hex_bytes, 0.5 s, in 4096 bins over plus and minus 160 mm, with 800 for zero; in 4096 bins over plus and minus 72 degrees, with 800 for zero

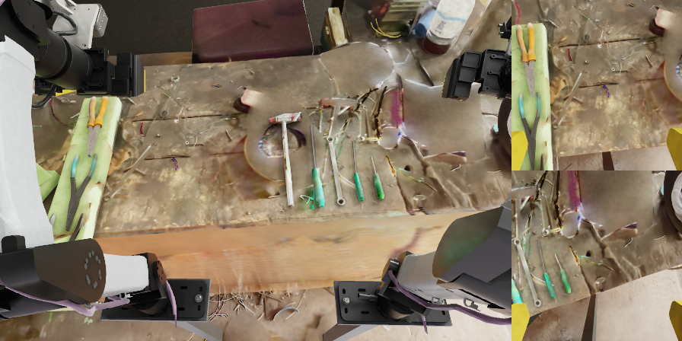R 348 410 369, 12 90 42, 96 0 -27, 94. L -263 384 399, 1 85 52, 100 1 -3, 94. Camera 710, -4 86 51, 100 4 0

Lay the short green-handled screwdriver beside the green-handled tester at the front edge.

8008008008008008000008007FA800800800800000
